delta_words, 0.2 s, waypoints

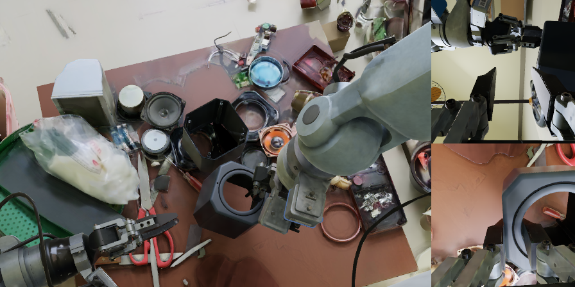R 76 887 236, -25 97 -1, -93 -23 28, 18. L -68 810 187, 94 1 34, -1 100 0, 36. Camera 1025, 0 93 36, 100 0 0

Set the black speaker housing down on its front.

R right 2 up 11 near 2 ccw 3 tipleft 9 close 18 L right 0 tipaway 0 close 1
